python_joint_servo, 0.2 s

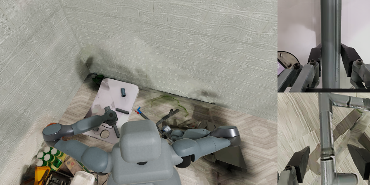R joints -18 17 -76 121 66 -23 31, 272 -239 -110, 36 14 -92, 61 -78 12, 61. L joints -16 -31 73 -124 -146 0 -74, 376 207 40, 24 8 -97, 30 -95 0, 27. Camera -124 7 1359, 50 -3 -86, -10 -99 -2
right.servo_j([-0.319, 0.303, -1.331, 2.110, 1.158, -0.398, 0.545])
right.gripper.move(0.061)
left.servo_j([-0.278, -0.542, 1.272, -2.158, -2.551, 0.001, -1.297])
left.gripper.move(0.027)

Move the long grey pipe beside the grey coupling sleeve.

right.gripper.move(0.062)
left.servo_j([-0.339, -0.561, 1.223, -2.114, -2.618, 0.057, -1.325])
left.gripper.move(0.000)
